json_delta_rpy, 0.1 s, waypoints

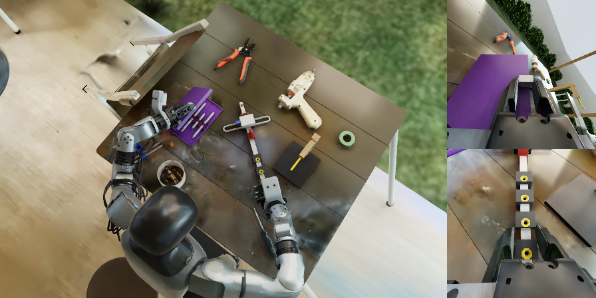R 319 -100 16, 43 56 -70, 78 -62 -2, 33. L 367 237 110, 93 -28 -25, 0 -67 74, 22. Camera 51 -151 1237, 23 19 -96, 61 -79 -1

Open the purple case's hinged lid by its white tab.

{"right": {"position": {"x": -0.4, "y": 0.2, "z": -0.3}, "rotation": {"roll": 0.1, "pitch": -0.2, "yaw": 0.1}}, "left": {"position": {"x": -0.5, "y": 1.1, "z": 2.8}, "rotation": {"roll": 0.2, "pitch": 0.0, "yaw": 0.0}, "grip": 0.75}}
